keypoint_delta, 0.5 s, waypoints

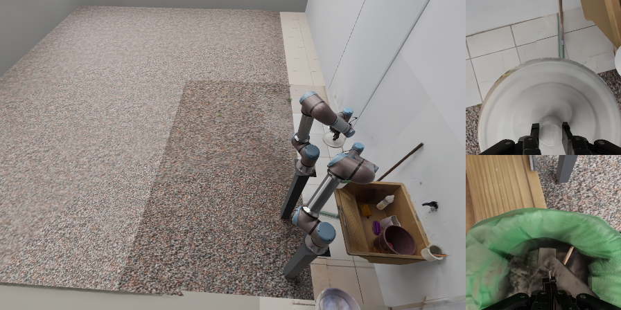R 913 1649 1067, -3 99 -10, -95 0 32, 2. L 885 1549 1366, 0 100 0, -33 0 -95, 29. Camera 2095, 0 80 61, 100 0 0

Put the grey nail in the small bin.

R499502500517500494483500506 L500500500509500527491500473
